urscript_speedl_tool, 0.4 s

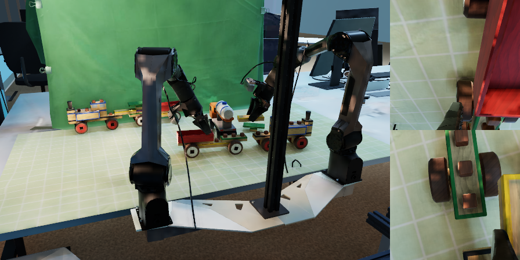R 209 374 1114, -48 88 -2, -6 -2 100, 31. L 33 399 1057, 48 87 7, -17 1 99, 72. Camera 499, 0 36 93, 100 0 0

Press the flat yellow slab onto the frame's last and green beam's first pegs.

speedl(in_tool([-0.009, -0.026, 0.030, 0.07, 0.03, -0.11]), a=5) # right
rq_move(206) # right
speedl(in_tool([0.000, 0.000, 0.000, 0.00, 0.00, 0.00]), a=5) # left
rq_move(68) # left
